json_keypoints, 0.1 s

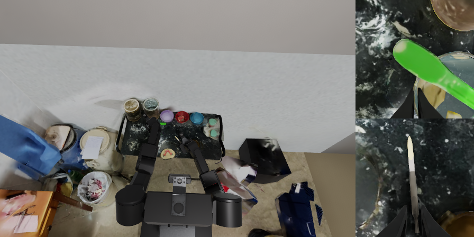R 490 -24 26, 45 29 -85, 59 -81 3, 17. L 604 213 58, 28 8 -96, 65 -75 13, 4. Camera -118 10 1331, 54 1 -84, 4 -100 1
{"right": {"points": [436.3, -59.2, 127.5, 479.3, -9.6, 25.4, 500.7, -39.3, 26.6]}, "left": {"points": [570.4, 203.4, 173.1, 611.8, 203.8, 59.8, 596.1, 221.9, 56.7]}}

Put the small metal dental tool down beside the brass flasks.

{"right": {"points": [443.3, -53.6, 128.0, 486.6, -2.5, 26.7, 508.9, -33.2, 27.8]}, "left": {"points": [570.4, 203.4, 173.1, 610.5, 205.3, 59.5, 597.4, 220.4, 57.0]}}
